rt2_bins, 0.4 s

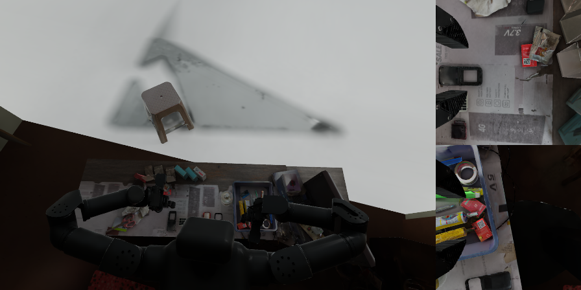R 166 -202 161, -14 3 -99, 16 99 1, 57. L 235 259 143, -1 0 -100, 0 -100 0, 60. Camera 72 -33 1373, 40 2 -92, 4 -100 0

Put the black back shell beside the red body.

1 128 128 128 128 128 128 114 128 128 128 128 128 128 108
